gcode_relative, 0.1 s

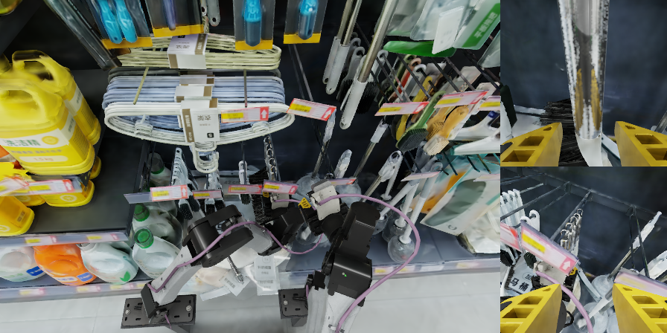R 192 -212 585, 91 21 -36, 31 -92 24, 43. L 345 -139 374, 99 9 -10, 10 -99 6, 43. Camera -161 -26 1245, 57 -3 -82, -6 -100 0

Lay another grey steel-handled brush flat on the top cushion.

T1 G91 G1 X0.0 Y0.0 Z0.0 A0.0 B0.0 C0.0 S43.6
T2 G91 G1 X-0.1 Y0.0 Z-0.5 A0.0 B0.0 C0.0 S44.4
